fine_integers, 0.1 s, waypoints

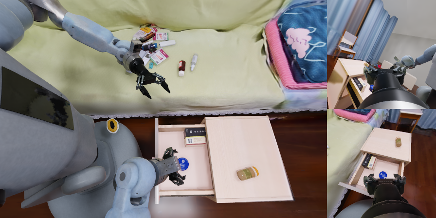R 359 -184 408, 51 -3 -86, -7 -100 -1, 94. L 369 70 573, 23 -97 4, -88 -19 43, 94. Camera 276 -199 1082, 14 38 -91, 93 -37 -1
35879,-18353,40803,30192,-1166,8241,9396,36870,6956,57329,14673,-7044,10686,9393

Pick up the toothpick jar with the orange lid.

39727,-20525,40212,30103,-1310,8052,9422,36872,6911,57261,14664,-7042,10682,9400
